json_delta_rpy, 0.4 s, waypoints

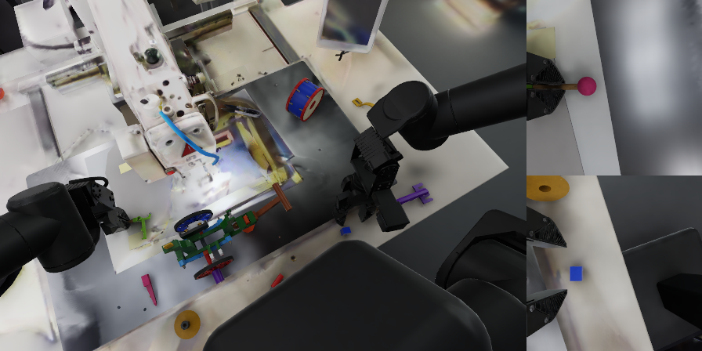R 198 -268 36, -25 7 -97, 29 96 0, 50. L 472 249 17, 8 2 -100, 98 -19 8, 6. Camera 137 14 757, 35 -19 -92, -47 -88 0

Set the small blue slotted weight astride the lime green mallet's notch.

{"right": {"position": {"x": -2.1, "y": 1.6, "z": -6.5}, "rotation": {"roll": -0.4, "pitch": -1.0, "yaw": -0.6}, "grip": 0.36}, "left": {"position": {"x": -0.1, "y": 0.0, "z": 0.0}, "grip": 0.00}}
